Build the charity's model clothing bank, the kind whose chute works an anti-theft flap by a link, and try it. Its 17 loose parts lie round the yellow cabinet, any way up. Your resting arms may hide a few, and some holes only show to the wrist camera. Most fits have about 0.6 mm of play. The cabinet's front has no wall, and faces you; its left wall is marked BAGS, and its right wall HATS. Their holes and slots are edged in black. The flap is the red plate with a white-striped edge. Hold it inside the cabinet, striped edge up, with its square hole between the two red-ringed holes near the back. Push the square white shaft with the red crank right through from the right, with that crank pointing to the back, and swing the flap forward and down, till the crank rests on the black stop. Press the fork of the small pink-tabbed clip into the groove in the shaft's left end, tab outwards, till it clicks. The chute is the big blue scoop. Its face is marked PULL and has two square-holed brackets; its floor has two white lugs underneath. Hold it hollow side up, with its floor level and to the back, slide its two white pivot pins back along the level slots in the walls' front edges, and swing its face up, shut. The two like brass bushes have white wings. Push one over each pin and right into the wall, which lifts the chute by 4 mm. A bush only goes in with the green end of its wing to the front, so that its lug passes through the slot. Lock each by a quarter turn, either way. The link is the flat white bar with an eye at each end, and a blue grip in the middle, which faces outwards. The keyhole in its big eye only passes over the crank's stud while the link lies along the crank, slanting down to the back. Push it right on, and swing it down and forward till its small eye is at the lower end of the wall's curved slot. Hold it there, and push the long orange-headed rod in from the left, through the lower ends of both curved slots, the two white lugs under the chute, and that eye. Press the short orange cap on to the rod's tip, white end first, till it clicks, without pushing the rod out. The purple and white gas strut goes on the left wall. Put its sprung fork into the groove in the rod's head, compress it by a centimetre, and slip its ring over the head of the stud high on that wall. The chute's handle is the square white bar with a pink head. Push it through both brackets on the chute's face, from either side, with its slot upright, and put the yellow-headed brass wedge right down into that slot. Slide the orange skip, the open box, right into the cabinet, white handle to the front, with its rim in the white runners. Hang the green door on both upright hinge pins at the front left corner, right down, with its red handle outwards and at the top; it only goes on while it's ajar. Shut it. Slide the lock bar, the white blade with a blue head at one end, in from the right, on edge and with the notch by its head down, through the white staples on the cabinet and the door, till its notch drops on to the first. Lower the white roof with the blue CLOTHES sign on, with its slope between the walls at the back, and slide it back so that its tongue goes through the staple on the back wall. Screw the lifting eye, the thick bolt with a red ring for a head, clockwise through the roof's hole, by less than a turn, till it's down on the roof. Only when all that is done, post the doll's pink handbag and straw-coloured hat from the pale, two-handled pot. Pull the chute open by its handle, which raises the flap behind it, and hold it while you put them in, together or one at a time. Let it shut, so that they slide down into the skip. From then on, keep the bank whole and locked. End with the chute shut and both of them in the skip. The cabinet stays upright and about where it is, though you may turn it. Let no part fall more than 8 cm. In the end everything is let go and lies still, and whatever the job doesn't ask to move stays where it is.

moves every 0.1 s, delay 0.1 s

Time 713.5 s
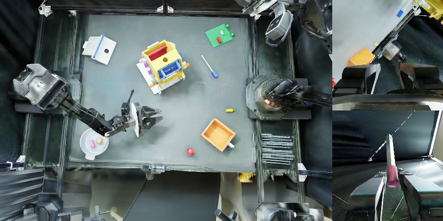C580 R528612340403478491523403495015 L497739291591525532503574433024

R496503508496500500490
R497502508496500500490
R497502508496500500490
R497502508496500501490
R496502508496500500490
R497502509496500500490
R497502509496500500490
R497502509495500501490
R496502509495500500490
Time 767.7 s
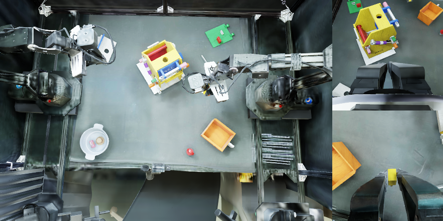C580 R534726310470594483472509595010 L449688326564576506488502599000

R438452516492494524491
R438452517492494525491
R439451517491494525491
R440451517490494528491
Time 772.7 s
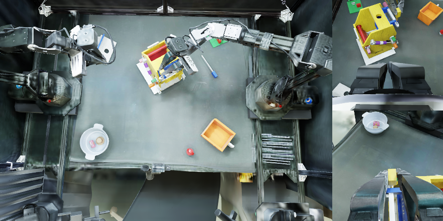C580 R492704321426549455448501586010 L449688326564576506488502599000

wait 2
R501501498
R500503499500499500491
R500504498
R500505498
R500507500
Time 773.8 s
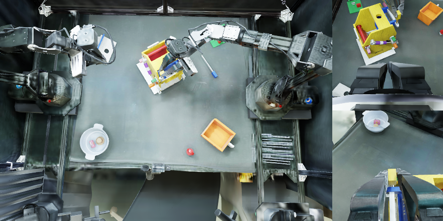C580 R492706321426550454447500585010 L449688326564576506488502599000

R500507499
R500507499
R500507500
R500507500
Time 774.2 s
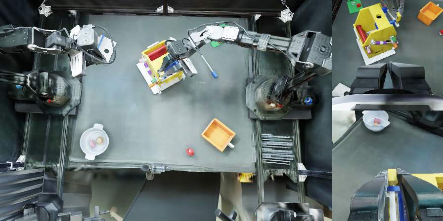C580 R492708320426549454447500585010 L449688326564576506488502599000

R500507500
R500505500
R500503501
R500502500
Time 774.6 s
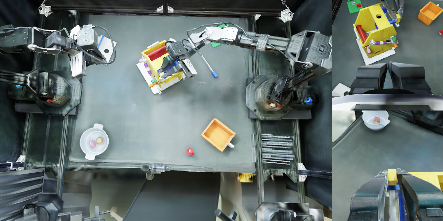C580 R492710320426549454447500585010 L449688326564576506488502599000

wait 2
R500502499
hold
R500502500
hold
R500503500
R500504500
R500505500
R500504499
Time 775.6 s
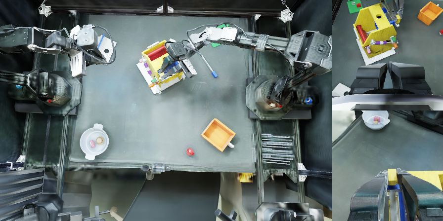C580 R492711320426549454447500585010 L449688326564576506488502599000

R500503499
R501502499
hold
hold
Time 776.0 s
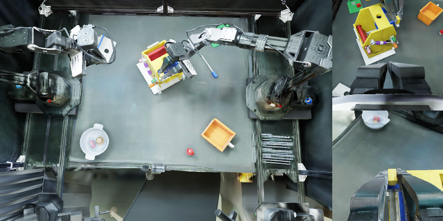C580 R492711320426549454447501585010 L449688326564576506488502599000

hold
R501502500
hold
R500502500
R500503500
R500504500
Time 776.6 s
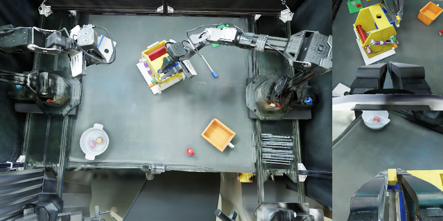C580 R492711320426549454447500585010 L449688326564576506488502599000

R500503501
R500503500
R501504500
R500503500
R501504501
R501504500
R500503500
R500503500
R500503501
R500503500
R501503500
R500503500
R500500500
R500500500
R500498499
R501498500
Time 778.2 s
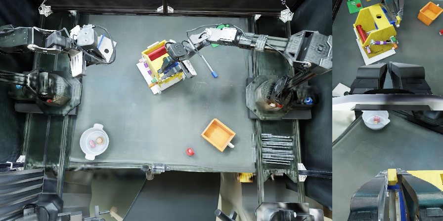C580 R492711320426549454447501585010 L449688326564576506488502599000

R500496500
R500497500
R500496501
R500496502
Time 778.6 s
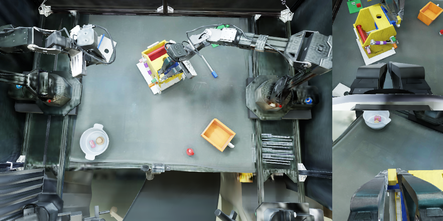C580 R492712320427549454447501585010 L449688326564576506488502599000

R500496501
R500496502500500501516
R500496502500501501516
R499496502500500501512
R499496502
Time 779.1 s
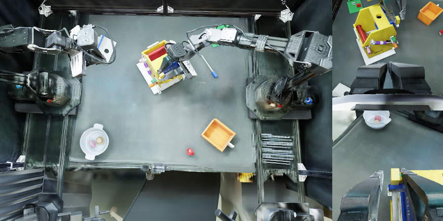C580 R493712320427550454447501585024 L449688326564576506488502599000

R499496501
R499496502
R499495503
R500496502
R499496502
R499496502
R499496502
R499496502
R500497502
R499496503
R499496502
R499496502
R499497501
R499495502
R499496502
R499496502
R499496503
R499496502
R499497503
R499496502
R499496503
R499497502
R499496502
R499495502
R499497502
R499497502
R499496503
R499497502
R505492507
R511488510
R514486512
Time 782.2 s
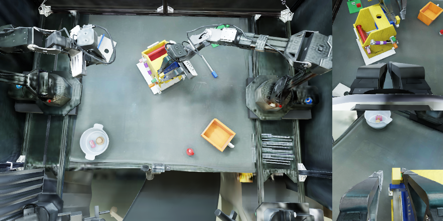C580 R493711320427550453446501584025 L449688326564576506488502599000

R510489509
R510492506
R509492506
R509491506
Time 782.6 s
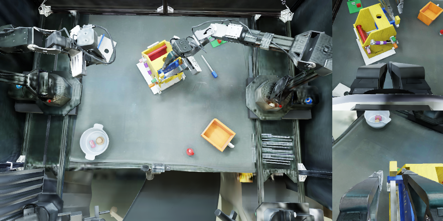C580 R497708322427549453446500584025 L449688326564576506488502599000

R508492507
R508493506
R508493506
R508493505
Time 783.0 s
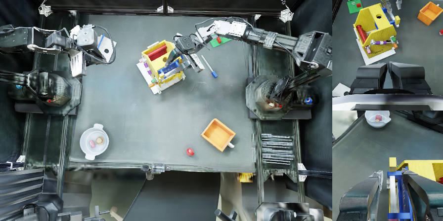C580 R499707324427549453446500584025 L449688326564576506488502599000

R505494504
R503496503
R502497501
R502498502
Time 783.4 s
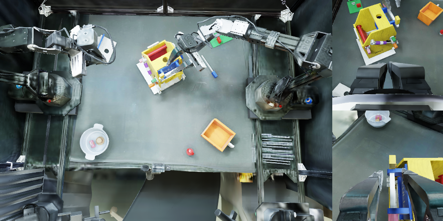C580 R500706325427549453446500584025 L449688326564576506488502599000

R502497501
R502496502
R502496502
R502497501
R501497502
R501498503
R501497502
R501497502
R501497502
R502497502
R501497502
R501497502
R501497501
R502497502
R501497502
R501497502
R501497503
R501497502
R501497502
R501498502
R501498502
R492490494499503503516
R482483485498505505516
R471475468495509507509
R464469455493511508500
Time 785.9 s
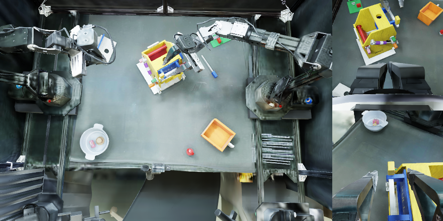C580 R497704322423547456450500587040 L449688326564576506488502599000

R463469445489512507500
R464470442487513506500
R469475438485514504500
R474481437484515502500
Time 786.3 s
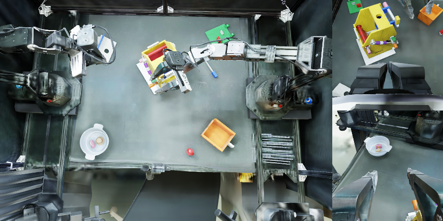C580 R484696304415537462463510593040 L449688326564576506488502599000

R483491434483516498500
R491498433483516495500
R502507433485515493500
R509513436486515492500
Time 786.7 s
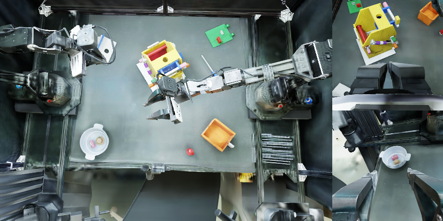C580 R480696281410534472483531594040 L449688326564576506488502599000

R518519441488515491500
R525522444490514490500
R533524450493513490500
R538527454495513489500
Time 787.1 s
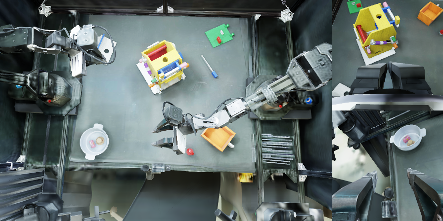C580 R487706260411543483505545589040 L449688326564576506488502599000

R543529460498513490500
R546528465499513490500
R551528468501512491500
R554527473503512492500
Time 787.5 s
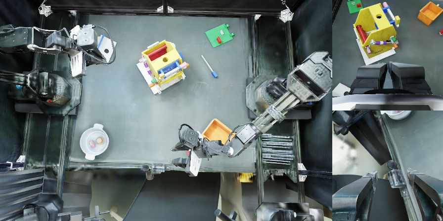C580 R503718247417555496526546585040 L449688326564576506488502599000

R556525479505511493500
R558524483507511494500
R561524491509511495500
R562521494510510497500
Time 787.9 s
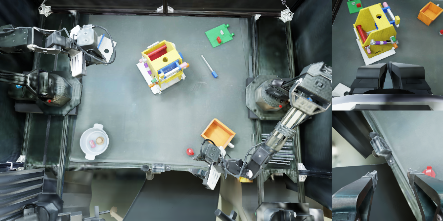C580 R524730240424564512543536583040 L449688326564576506488502599000

R564518500512509498500
R565517506514509499500
R565514514517509501500
R565512519518508503500
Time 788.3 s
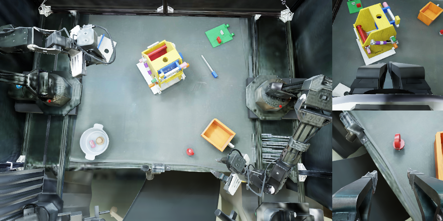C580 R547737240429564530554523581040 L449688326564576506488502599000

R564508523520507505500
R563505527521506507500
R552501526520505508500
R542499524517503508500
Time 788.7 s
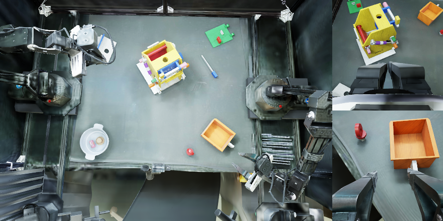C580 R570741247430552550561506579040 L449688326564576506488502599000

R521497516510502506500
R508496507505500504500
R500497503502500503500
R499497502
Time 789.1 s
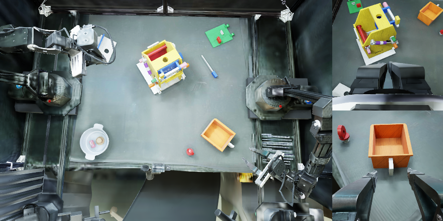C580 R578741252430543557563500578040 L449688326564576506488502599000

R499497501
R499497501
R498497501
R498497501
R498497501
R498497501
R499497501
R499498500
R499498500
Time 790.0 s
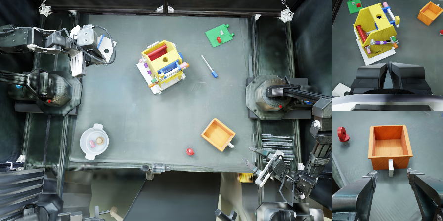C580 R578740252429542557563500578040 L449688326564576506488502599000

hold
hold
hold
hold
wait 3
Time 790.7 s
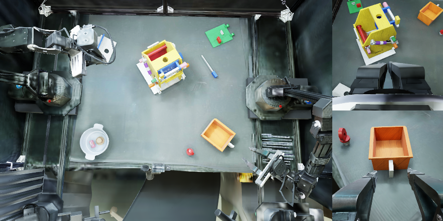C580 R578740252429541557563501578040 L449688326564576506488502599000

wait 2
R498512502502500503489
R496522504505500505489
R496526505506500506494
R497518503504500504500
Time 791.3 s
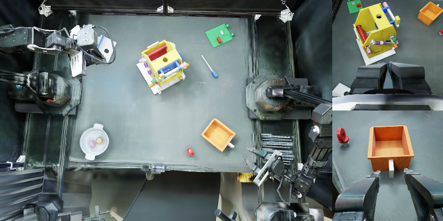C580 R577744253427536558563501578030 L449688326564576506488502599000

R497515503503500503500
R497514503503500502500
R498514504503500502500
R498512503
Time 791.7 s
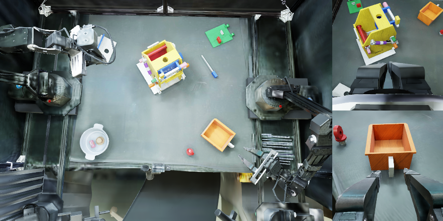C580 R576749254425530560563501578030 L449688326564576506488502599000

R497511503502500502500
R498510503
R498509503502500502500
R498509503
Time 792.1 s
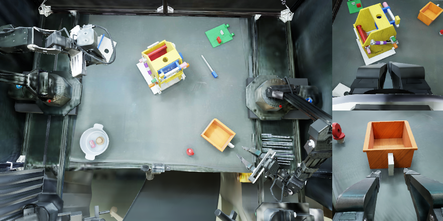C580 R576753255425527560562501578030 L449688326564576506488502599000

R498507503
R498505501
R499502501
R499501502
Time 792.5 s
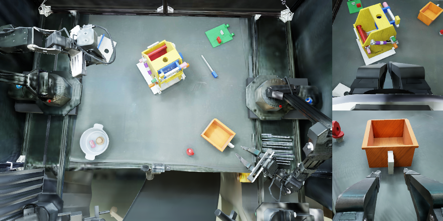C580 R575755255424525560562500578030 L449688326564576506488502599000

R499502501
R499501502
R499501502
R499501502
hold
R499501502
hold
R499501502
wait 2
R492503506
R486505511
R484506512
R488504509
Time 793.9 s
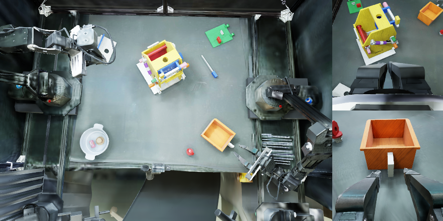C580 R573756257424525560562500579030 L449688326564576506488502599000

R491503507
R492502506
R492502507
R492501505
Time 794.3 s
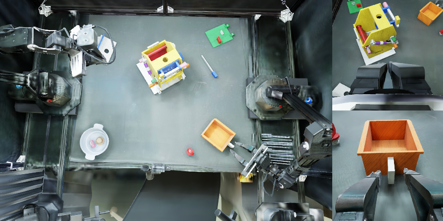C580 R570757260424525560562500579030 L449688326564576506488502599000

R493502505
R493501505
R493501506
R495501503
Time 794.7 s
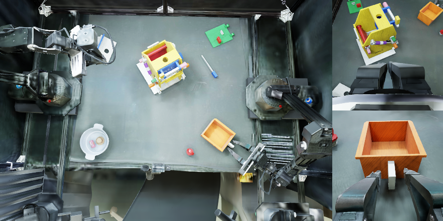C580 R568758262424525560562500579030 L449688326564576506488502599000

R497500501
hold
hold
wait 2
R500499500500501501471
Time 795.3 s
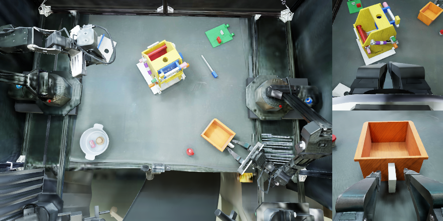C580 R567758262424525560562500578030 L449688326564576506488502599000

R500499500500501501471
R500499500500501500484
R500499500500500500493
R500500500500500500492
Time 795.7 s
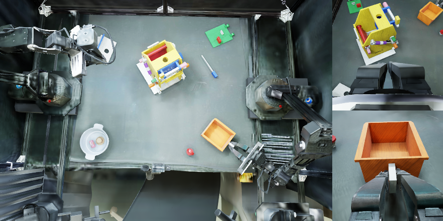C580 R567758262424525560562500578009 L449688326564576506488502599000

R500499499500500500492
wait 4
R500494500 L511506502499501508500
R500489501 L522510504498502516500
R499480501 L539516508498502522500
R499475502 L550520513498502524500
R493475506500503501492 L556522513497503524500
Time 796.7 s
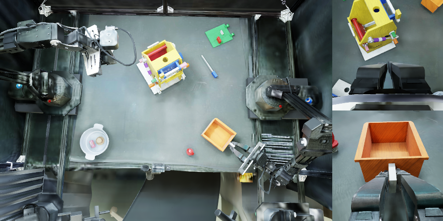C580 R566754262424525560562501578009 L459693327547588503490501600000

R487477510500505501492 L557521514497502524500
R471484521501508500492 L555520514497503524500
R460491530501510500492 L553518514497503524500
R451496537501511500492 L542515513498503521500
